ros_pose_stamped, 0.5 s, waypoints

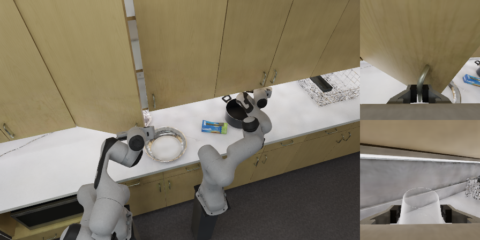R 634 -919 212, 87 -41 -27, -42 -91 0, 65. L 268 75 449, 77 -4 -64, -5 -100 0, 8. Camera -616 84 1541, 62 -18 -76, -28 -96 0
right_pose: {position: {x: 0.6337, y: -0.9187, z: 0.2117}, orientation: {x: 0.778, y: -0.174, z: 0.590, w: 0.130}}
right_gripper: {position: 0.0647}
left_pose: {position: {x: 0.2683, y: 0.0746, z: 0.4493}, orientation: {x: 0.905, y: -0.022, z: 0.425, w: 0.010}}
left_gripper: {position: 0.0076}

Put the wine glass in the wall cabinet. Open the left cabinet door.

right_gripper: {position: 0.0598}
left_pose: {position: {x: 0.2634, y: 0.0746, z: 0.4530}, orientation: {x: 0.905, y: -0.017, z: 0.424, w: 0.008}}
left_gripper: {position: 0.0350}
